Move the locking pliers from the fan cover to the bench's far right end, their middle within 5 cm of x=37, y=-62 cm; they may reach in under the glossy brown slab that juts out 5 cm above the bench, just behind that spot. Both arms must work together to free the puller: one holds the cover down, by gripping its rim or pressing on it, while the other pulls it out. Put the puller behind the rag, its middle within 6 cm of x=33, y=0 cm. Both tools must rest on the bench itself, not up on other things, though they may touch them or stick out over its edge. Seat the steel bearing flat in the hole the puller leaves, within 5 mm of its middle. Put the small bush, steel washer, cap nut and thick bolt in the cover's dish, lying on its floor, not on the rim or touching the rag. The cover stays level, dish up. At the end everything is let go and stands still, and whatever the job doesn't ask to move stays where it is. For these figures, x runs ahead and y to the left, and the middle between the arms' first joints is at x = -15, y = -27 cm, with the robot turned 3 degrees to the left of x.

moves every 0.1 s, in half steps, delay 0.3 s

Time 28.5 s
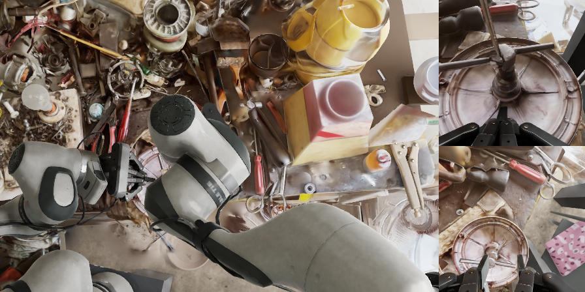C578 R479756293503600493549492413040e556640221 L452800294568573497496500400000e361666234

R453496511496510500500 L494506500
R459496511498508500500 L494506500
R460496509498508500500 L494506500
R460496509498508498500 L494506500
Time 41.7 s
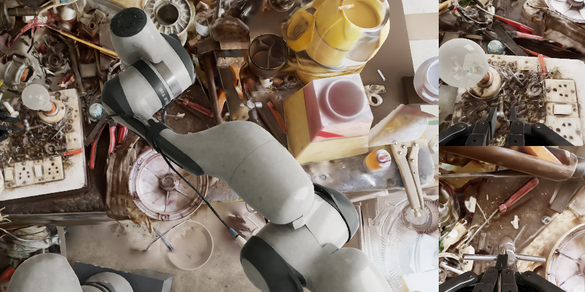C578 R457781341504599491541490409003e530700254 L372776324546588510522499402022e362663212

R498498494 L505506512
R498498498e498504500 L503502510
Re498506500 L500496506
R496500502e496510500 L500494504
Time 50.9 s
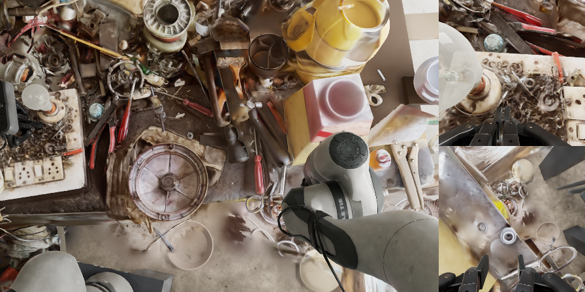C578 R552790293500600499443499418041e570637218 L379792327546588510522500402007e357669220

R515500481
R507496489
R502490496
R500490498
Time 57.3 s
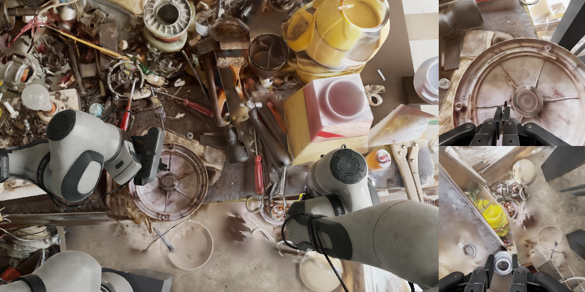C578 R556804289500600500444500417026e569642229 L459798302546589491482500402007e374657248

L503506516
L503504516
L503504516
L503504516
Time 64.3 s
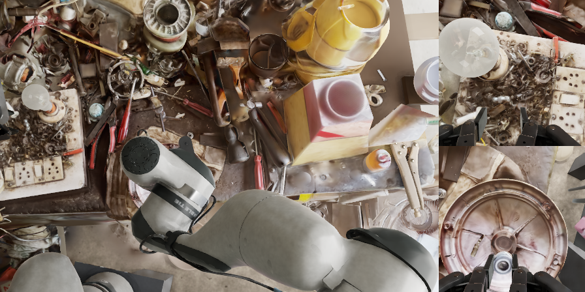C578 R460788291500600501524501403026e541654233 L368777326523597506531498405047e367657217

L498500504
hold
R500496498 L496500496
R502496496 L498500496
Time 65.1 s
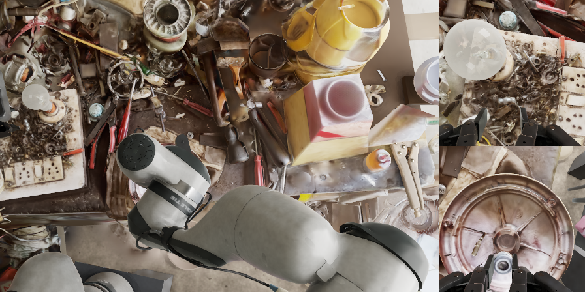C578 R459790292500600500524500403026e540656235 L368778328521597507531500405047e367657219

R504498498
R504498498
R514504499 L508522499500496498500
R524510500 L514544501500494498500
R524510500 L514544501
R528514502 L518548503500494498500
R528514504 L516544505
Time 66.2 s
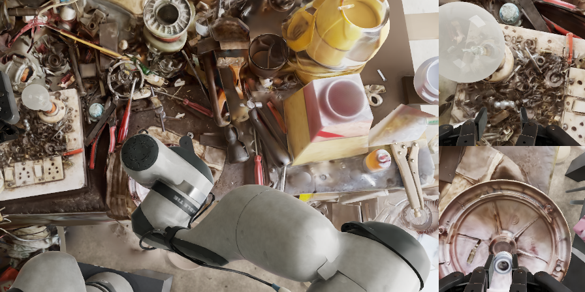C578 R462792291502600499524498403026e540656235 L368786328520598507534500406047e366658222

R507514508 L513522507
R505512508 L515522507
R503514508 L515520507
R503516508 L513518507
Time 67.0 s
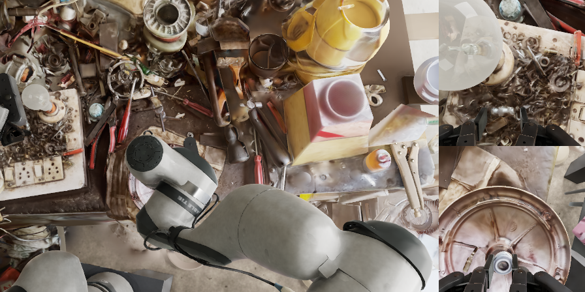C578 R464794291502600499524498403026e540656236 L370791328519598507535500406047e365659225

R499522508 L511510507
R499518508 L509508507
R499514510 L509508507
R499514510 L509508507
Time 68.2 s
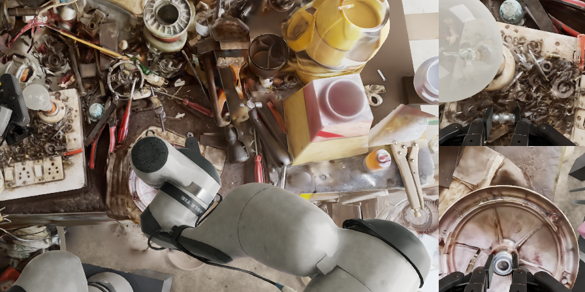C578 R463796292500600500524500403026e540657236 L371792329521597508536500407031e364661225

R504512498
R504512498
R504512498
R504512498
R504512498
R504512498
R504512498
R504512498
R504512498
R504512498
R504512498
R504512498
R504512498
R504512498
R504512498
R504512498
R504512498
R504512498
R502506496
R500502496
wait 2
R500504496
R498506496
R498510496
R498514496
R498514496
R498514496
R498514496
R498514496
R498514496
R498514496
R498514496
R498514496
R498514496
R498514496
R498514496
R498514496
R498514496
R498514496
R498514496
R496512496
R494510498
R492508499
R490506501
R490506501
R490506501
R492508501
R492508501
R492510501
R492512501
R494516500
R496518500
R496518500
R496518500
R496518500
R496518500
R496518500
R496518500
R496518500
R496518500
R496518500
R496518500
R496518500
R496518500
R496518500
R496518500
R496518500
R498506498
R500494498
R500486498
R500480498
R500484498
R500488498
R500492498
R500496498
R500496498
R500496498
R500500498
R500502498
R500506498
R500510498
R500512498
R500516498
R500516498
R500516498
R500516498
R500516498
R500516498
R500516498
R500516498
R500516498
R500516498
R500516498
R500514498
R500514498
R500516498
R500514498
R500514498
R498506498
R498496500
R494492500
R492490501
R492490501
R492490501
R492490501
R492490501
R494490500
R494490500
R496492500
R498494500
R500496498
hold
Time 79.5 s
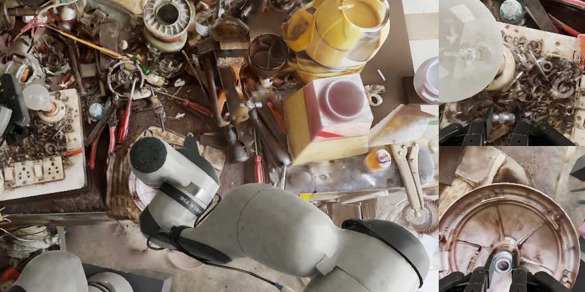C578 R463795293500600501525501403026e540657236 L371792329521597508536500407031e363661225

hold
hold
hold
hold
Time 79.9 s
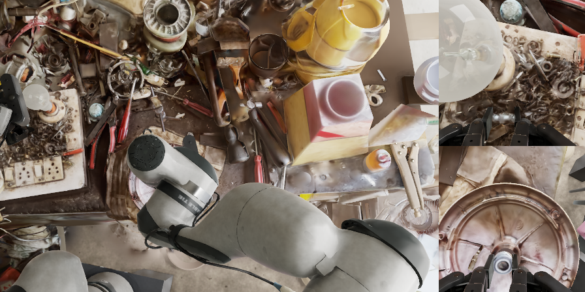C578 R462794293500600500525500403026e540657236 L371792329521597508536500407031e363661225

R502500498
R504502496
R504502496
R504502496
R504502496
R504502496
R504506496
R504510496
R504512496
R502514498
R500516500
R500518502
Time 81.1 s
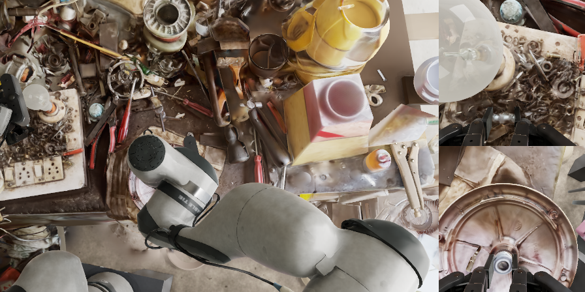C578 R463795292500600500524500403026e540657236 L371792329521597508536500407031e363661225

R500516502
R500516502
R500516502
R500516502
R500516502
R500516502
R500516502
R500512502
R500508502
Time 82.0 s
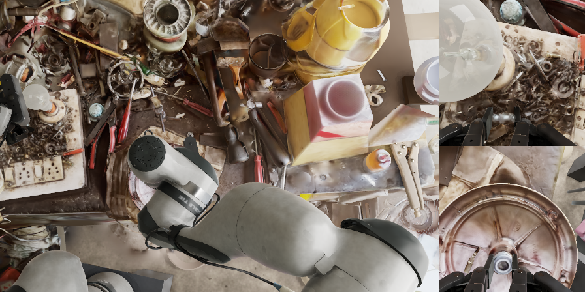C578 R463796292500600499524499403026e540658237 L371792329521597508536500407031e363661225

R500508502
R500508502
R500508502
R500508502
R500508502
R500508502
R500508502
R500508502
R500508502
R502504502502500500514 L498476496
R502502502502500500512 L498452494
R502502502502500500512 L497426480
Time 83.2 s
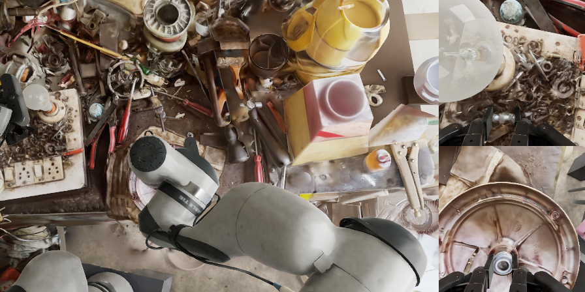C578 R463797292500600499524499403026e540658237 L371792329521597508536500407031e364661225

R500500500500500500506 L500500500500500500490
R500500500 L500500500500500500490
L506512500
L506496504
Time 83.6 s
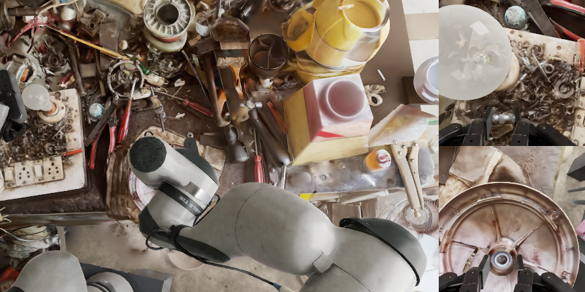C578 R463797292500600499524499403038e540658237 L371788330520597510536502407031e364661224

L500492502
L496492500e504496498
L496492500e504496498
L496492500
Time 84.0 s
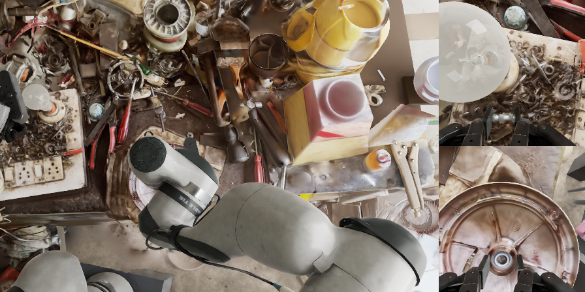C578 R463797292500600499524499403038e540658237 L372790330521597510536502407031e363661224

R500478500 L493468490
R500454500 L491446481
R508422499 L499416456
R518390499 L509398427496504500490
R544392493500512498500 L540422415494510498490
R571406487498522498500 L568454413492516499490
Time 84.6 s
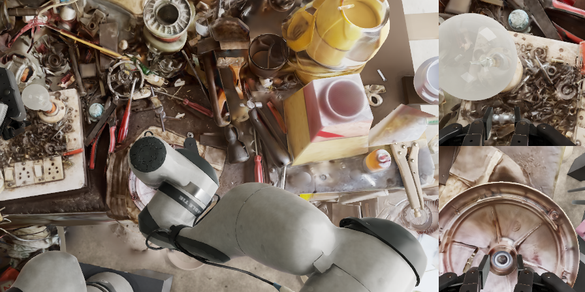C578 R463796292500600499524499403038e540657236 L371786332521597512536504407031e364660221

R591428480498530498500 L591486420492520497490
R607448477498536496500 L605500429492522497490
R611456477498540496500 L606504435492522495490
R611460479500540498500 L604504437492520495490
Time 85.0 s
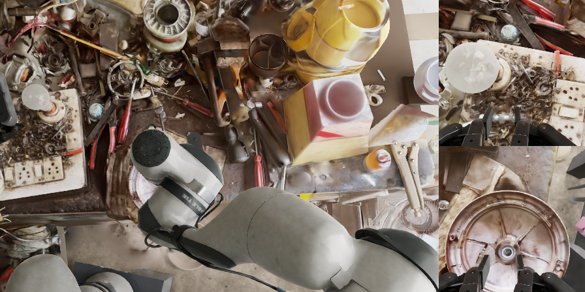C578 R466786293499600500519500402038e544652232 L375773325522597513534505406031e369655211

R609460481502540500500 L600504437494518494490
R607458481504540500500 L600502437494518494490
R607458481504540500500 L600502439494518494490
R605458481504540500500 L602504441495516492490
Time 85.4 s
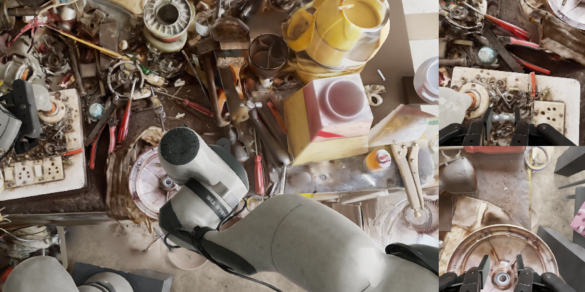C578 R482784291501600498499498400038e551645227 L391772319524597509524503403031e372653207

R603458483504542502500 L604506443495516492490
R603460483504542502500 L607506445495516490490
R603462485504540502500 L607510445495514492490
R601464485504540500500 L607514447496512494490
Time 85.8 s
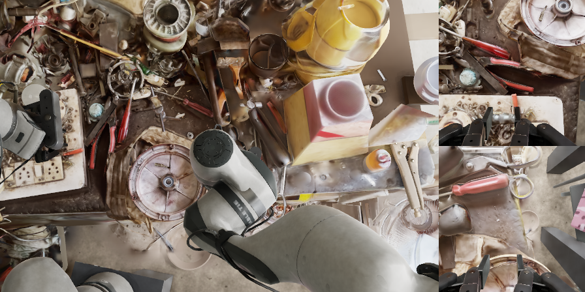C578 R495782290501600498483498401038e556641222 L403772314525597506515502401031e373652206

R599466485504540500500 L607516447494510494490
R593468488504540502500 L605524447492508499490
R592472490504542502500 L603530449490506503490
R590474492504542502500 L601534451488506507490
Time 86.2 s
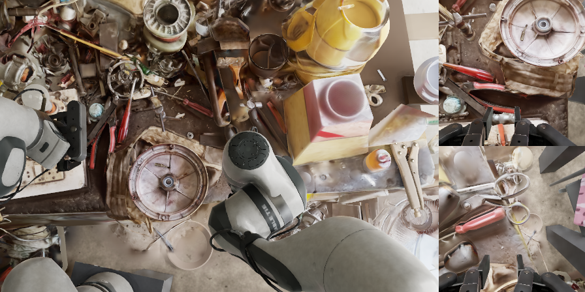C578 R512780289501600497462498407038e561637216 L419773308528596502506501400031e374651206

R592478496506538502494 L593542450487506511490e533468572
R596482498506534504494 L587548450487506513490e542462583
R598484499506530504495 L583552450487508515490
R572484497506522504500 L553544460491506513490
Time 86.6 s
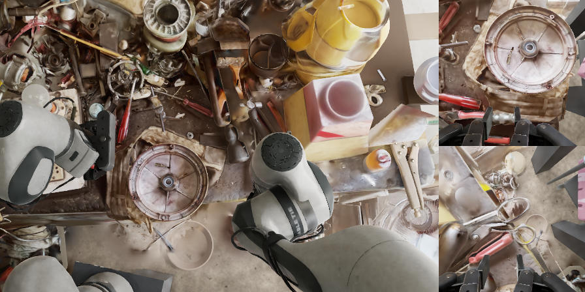C578 R525780289501600498446498416038e565635211 L434776303528596498503497400031e375650212

R570488501506520504500 L538550463491504513490
R573492505506520504500 L528556466493502511490
R585496508506524506500 L532564464491500509490
R569494507506518504500 L524554466492500507490
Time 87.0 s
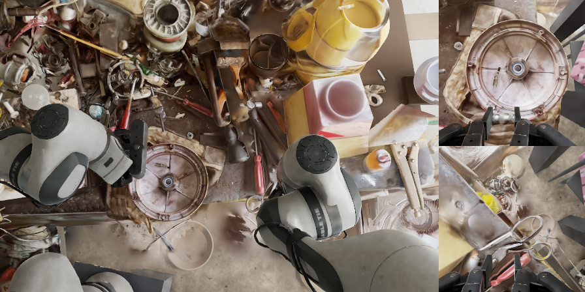C578 R537781289500600499436499423032e568634210 L445780299524597494499494400031e379646222

R571496509506518504500 L514554473492500507490
R573500511506520504500 L503554478494498506490
R581504515506522506500 L497558480494496504490e544492563
R567504514504516506500 L495546484496496504490e533496550
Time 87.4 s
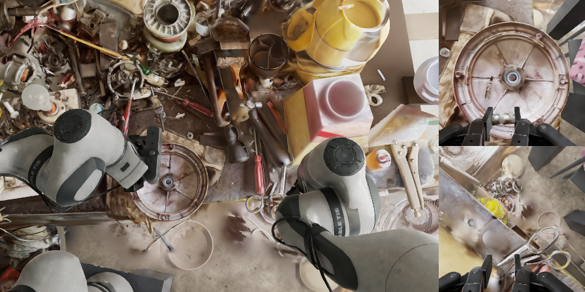C578 R549783291498600501428500431032e571634210 L451787296522597492497492400031e385644232

R553516516504512504500 L493538486496498506490
R535524518504508502500 L491530493498498506490
R525530518502506502500 L490526495
R521530519 L488522497
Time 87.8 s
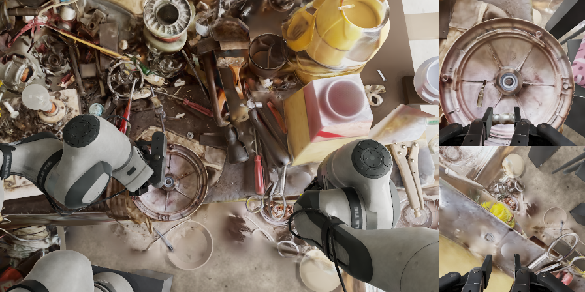C578 R559785292497600503422500437032e572634211 L452793295522597490498491400031e389643239

R519526521 L488518497
R518518523502502502500 L488516497
R516512525 L490514495e505502510
R514508525502504502500 L490512495e503502508
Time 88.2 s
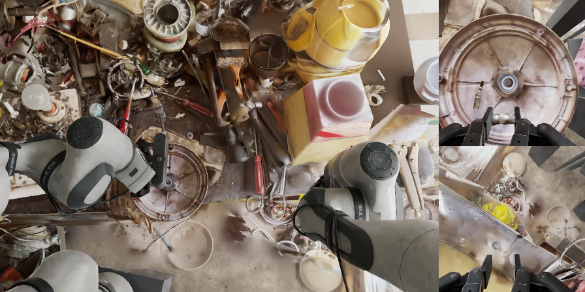C578 R563790293497600504420500440032e572635216 L452796294522597490498490401031e390644243

R510502523 L492510495
R505498522 L494514494
R503494520 L496518494
R503492518 L498516494
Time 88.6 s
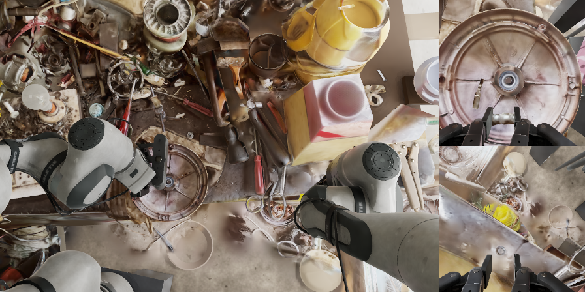C578 R565793294497600504419500441032e572637220 L451797295520597490498491400031e391644245

R503490518 L500512496
R503490518 L500506496
R503492514 L498504496
R501494508 L498504496
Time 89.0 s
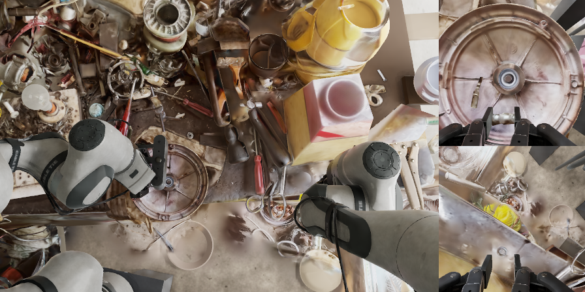C578 R565794294497600505419500442032e572637220 L451799294520598490498490400031e391645247

L498504494
R496500498 L498504496
R496500496 L498502496500500500514
R496500496 L500502498500500500510
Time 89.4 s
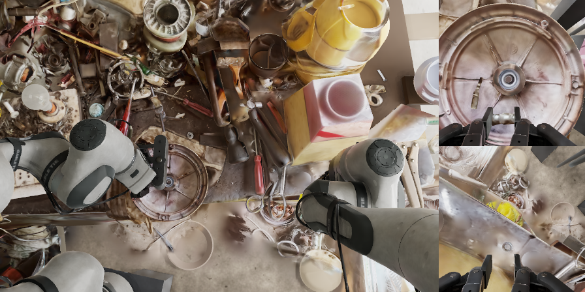C578 R566793297496600506419500442032e573637221 L451799294520598490498490400031e391645247

R496500496 L500500498500500500510
R498500496
hold
hold
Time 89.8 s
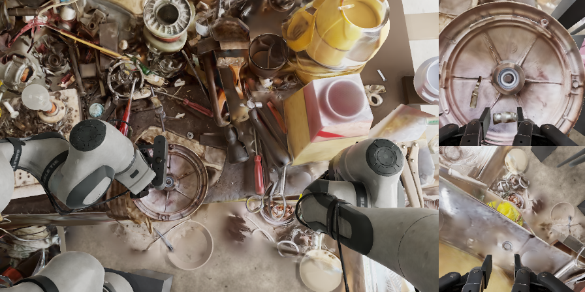C578 R565793297496600506419500442032e573637221 L451800294520598490498490400040e391645248

hold
hold
hold
hold
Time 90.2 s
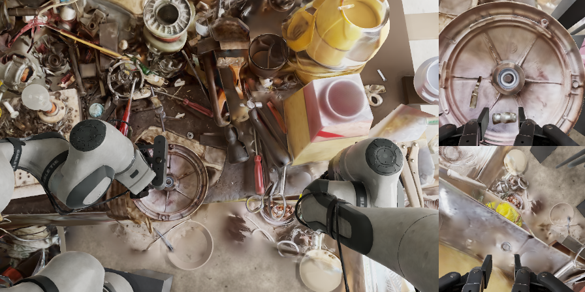C578 R565793296496600505419500442032e573637221 L451800294520598490498490401042e391645247

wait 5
L498472500
L496442502
L494426502498494502500
L492426503498488502500
L504444506498476504495
L521460509498462504495
L533472510498454506493
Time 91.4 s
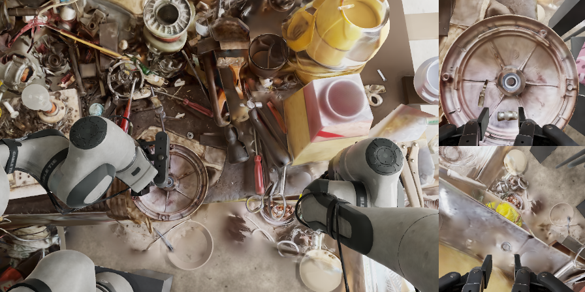C578 R565793296496600505419500442032e573637221 L452792296518598492500492400042e391643240

L535480512499450510500
L531486518499448512488e563474506
L528488522501446514491e573474509
L526490530503446514493
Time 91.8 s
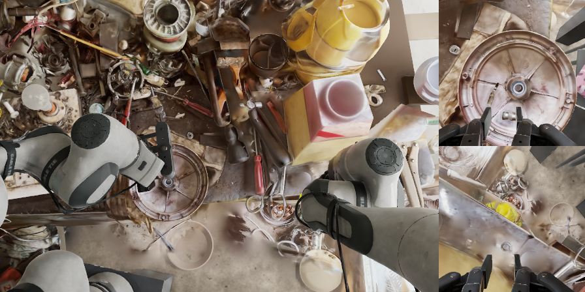C578 R565793296496600505419500442032e573637221 L455785298517598496518493402034e392640234

L528490536503446516500
L529490544503446516500
L531492548503446516500
L536494560501446514500
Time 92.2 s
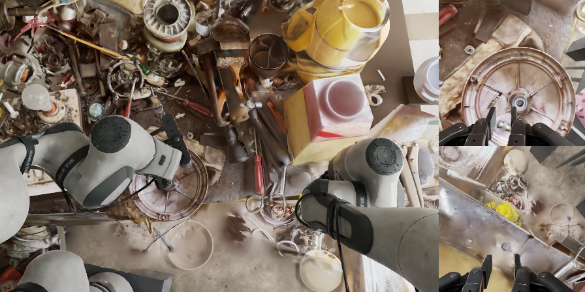C578 R565793296496600505419500442032e573637221 L461783300512599501547495412023e402636235

L541498567499446512500
L541500577497446512500
L529500580499452512500
L521500575501464512500e714510470
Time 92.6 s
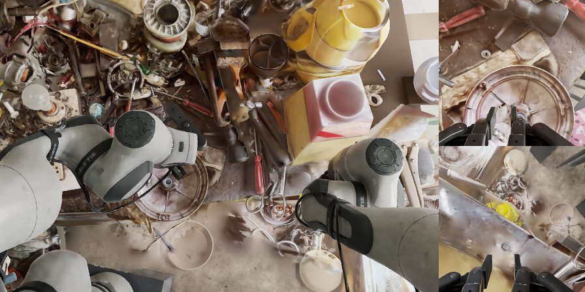C578 R565793296496600505419500442032e573637221 L467782304507600503567497426023e414634236

L519502579501464514500e710528470
L519508575499464514500
L512510557497474512500
L505520548495484508500
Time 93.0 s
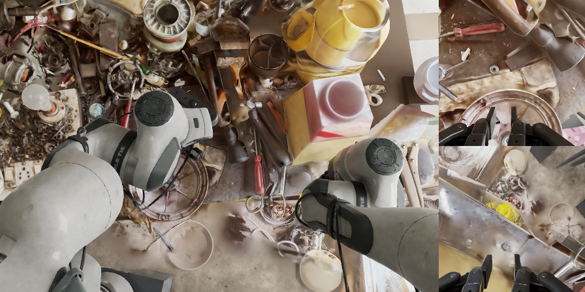C578 R565793296496600505419500442032e573637221 L473783312506600501584496446023e436634237

L502524536494490504500
L504526530494494500500
L506524526494498498500
L509520521494498496500
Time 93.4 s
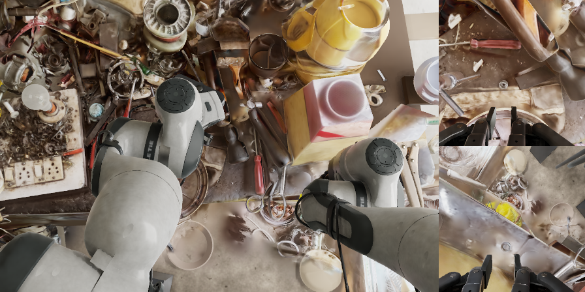C578 R565793296496600505419500442032e573637221 L475785320499600503591502458023e457638235

L511516519494500496500
L511514517496500494500
L513514515496500494500
L513514515496500494500
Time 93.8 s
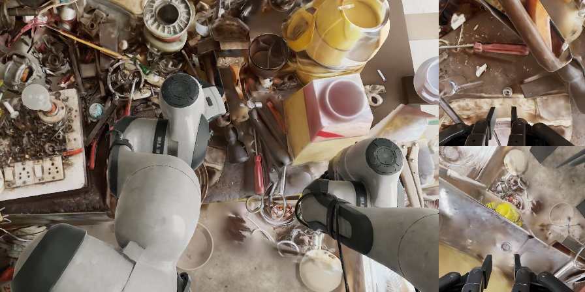C578 R565793296496600505419500442032e573637221 L475789323497600502592504462023e464642237

L513508513496502494500
L511504511496502494500
L511500509496504494500
L513498507495504492500
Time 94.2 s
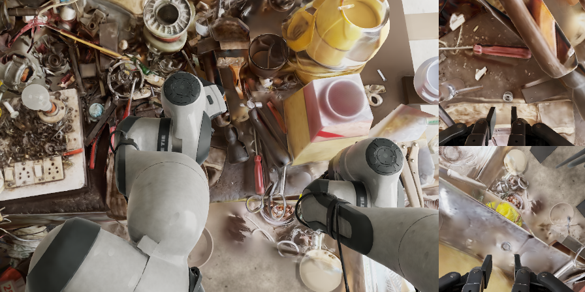C578 R565793296496600505419500442032e573637220 L475792324497600502593504463023e467644239

L512496505495504492500
L512496505495502492500
L508496503496502494500
L506498502
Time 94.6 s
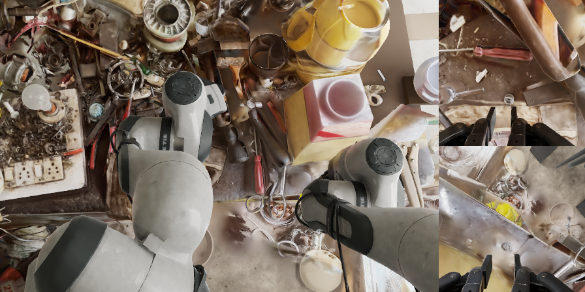C578 R565793296496600505419500442032e573637220 L475792325496600502593504463023e468645240

L504498500
hold
hold
hold
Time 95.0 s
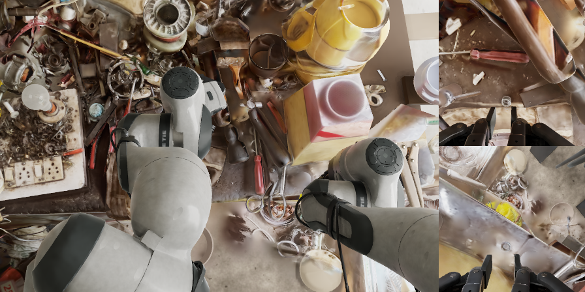C578 R565793296496600505419500442032e573637220 L476792326499600500592501462023e468645241

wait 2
L500520500502502504500
L500536500502504506500
L498542504505504508500
L493544511507504510500
L491540517507504510500
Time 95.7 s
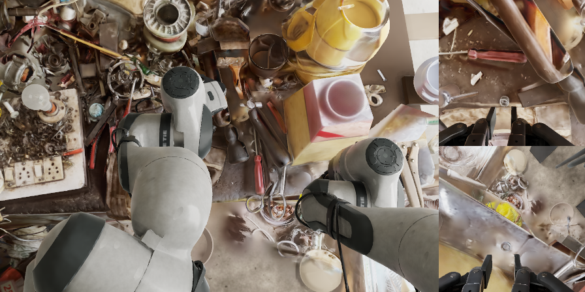C578 R565793296496600505419500442032e573637220 L477793324499600499592500461023e469646241

L491534519507504508500
L493528518506504506500
L493524518506502506500
L493518517506502504500
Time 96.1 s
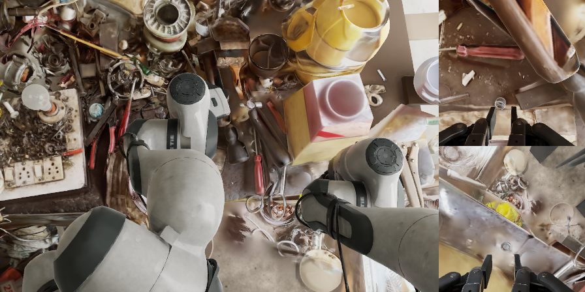C578 R565793296496600505419500442032e573637220 L477798324497600499591503460023e472649242

L493516515506502504500
L493514515506500502500
L495512514506500502500
L495512514506500502500
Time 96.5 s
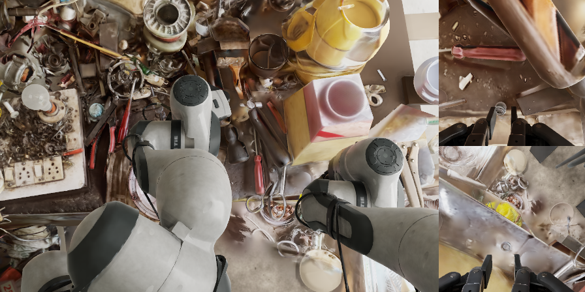C578 R565793296496600505419500442032e573637220 L477802324495600499591504459023e475651244

L495512514506502502500
L493512513506502504500
L493512511506502504500
L493510509506500504500
